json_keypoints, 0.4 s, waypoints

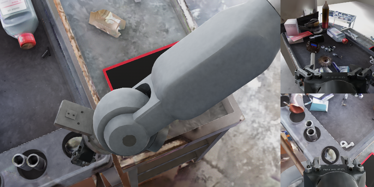R 264 124 53, 17 35 -92, 90 -43 0, 59. L 291 455 174, 73 -33 -59, -38 -92 5, 102. Camera 79 25 865, 31 -6 -95, -18 -98 0
{"right": {"points": [244.6, 81.9, 163.4, 228.9, 140.8, 52.8, 299.9, 107.0, 52.7]}, "left": {"points": [203.5, 495.3, 245.5, 268.3, 399.2, 177.1, 314.6, 511.7, 171.3]}}

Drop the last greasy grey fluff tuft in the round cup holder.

{"right": {"points": [238.8, 68.1, 185.8, 221.3, 126.9, 75.1, 294.5, 92.8, 74.9]}}
